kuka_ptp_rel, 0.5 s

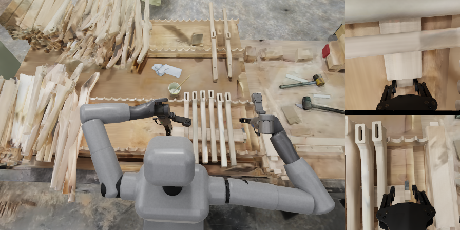R joints 108 96 -98 -122 136 60 -52, 403 -376 137, 54 0 -84, 5 -100 3, 44. L joints -110 26 117 -102 -70 54 -34, 365 34 15, -1 -17 -98, -100 0 1, 40. Camera -146 -10 1117, 50 3 -87, 5 -100 -1

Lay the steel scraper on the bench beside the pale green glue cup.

R: PTP_REL {A1 -1.44, A2 1.92, A3 -1.46, A4 0.76, A5 0.78, A6 0.56, A7 0.41}
R: GRIP(43.8)
L: PTP_REL {A1 -3.10, A2 -1.12, A3 3.53, A4 0.05, A5 -3.62, A6 -2.77, A7 0.99}
L: GRIP(26.8)
